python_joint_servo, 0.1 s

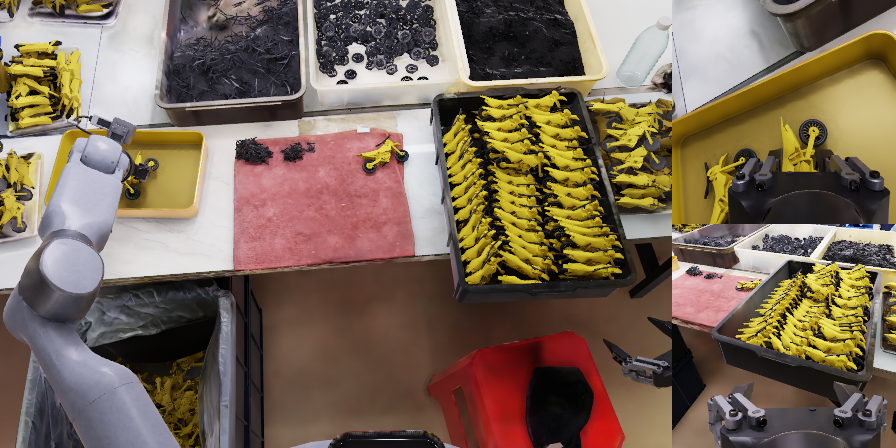R joints -132 50 108 122 50 -35 -55, 295 -447 207, 74 31 -59, 39 -92 0, 90. L joints 145 53 -67 -39 -97 29 19, 756 492 41, 51 8 -86, -31 -91 -28, 37. Camera 21 28 1145, 46 1 -89, -2 -100 -2
right.servo_j([-2.296, 0.876, 1.892, 2.129, 0.871, -0.606, -0.963])
right.gripper.move(0.090)
left.servo_j([2.538, 0.932, -1.169, -0.672, -1.692, 0.498, 0.325])
left.gripper.move(0.037)

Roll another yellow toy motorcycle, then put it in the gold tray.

left.servo_j([2.555, 0.937, -1.163, -0.657, -1.697, 0.488, 0.324])
left.gripper.move(0.000)
